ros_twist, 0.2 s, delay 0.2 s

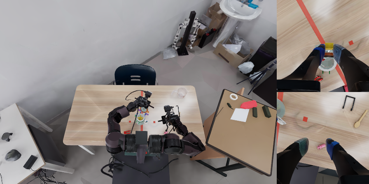R 259 -188 184, 41 10 -91, 25 -97 0, 30. L 375 -28 194, 34 -19 -92, -49 -87 -1, 14. Camera -195 22 1337, 51 1 -86, 2 -100 0

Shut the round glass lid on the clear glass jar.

right_twist: {linear: {x: 0.000, y: 0.000, z: 0.000}, angular: {x: 0.00, y: 0.00, z: 0.00}}
right_gripper: {position: 0.030}
left_twist: {linear: {x: -0.079, y: 0.036, z: 0.034}, angular: {x: -0.30, y: -0.47, z: -0.04}}
left_gripper: {position: 0.012}
